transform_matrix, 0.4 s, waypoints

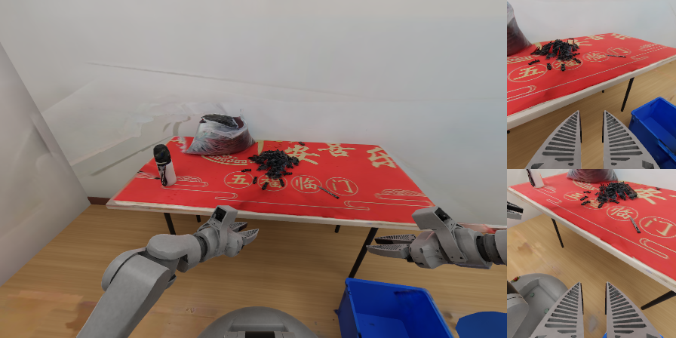R 283 -355 69, 56 42 -72, 59 -80 0, 40. L 348 34 61, 69 -49 -54, -58 -82 0, 39. Base. Camera -118 24 605, 84 0 -55, 0 -100 1
right matrix: 0.579 0.594 0.559 0.283 0.423 -0.804 0.417 -0.355 0.697 -0.005 -0.717 0.069; gripper: 0.040
left matrix: 0.439 -0.579 0.687 0.348 -0.313 -0.815 -0.487 0.034 0.842 -0.001 -0.539 0.061; gripper: 0.039
base: 0.000 0.000 0.000

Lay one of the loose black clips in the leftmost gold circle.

right matrix: 0.578 0.595 0.559 0.283 0.424 -0.804 0.417 -0.355 0.697 -0.004 -0.717 0.069; gripper: 0.042
left matrix: 0.439 -0.578 0.688 0.348 -0.313 -0.816 -0.486 0.034 0.842 -0.002 -0.539 0.061
base: 0.019 -0.003 0.003
